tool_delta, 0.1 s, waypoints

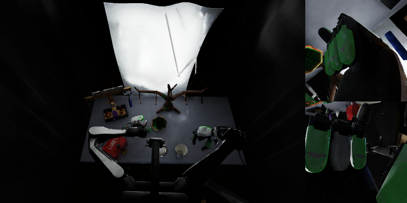R 304 1134 400, -53 48 -70, 76 -8 -64, 50, tips 37 111 70, 42 35 76, 23 75 5, 37 73 -8, 46 76 -27. L -69 1219 566, 48 88 4, -42 19 89, 46, tips 19 -108 83, 22 -37 85, 17 -74 18, 35 -74 8, 51 -73 -3. Camera 1291, 0 83 56, 100 0 0

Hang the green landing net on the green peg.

R500500501500500500506t500500500i500500500 L501497505502498497506t500501500i500499500
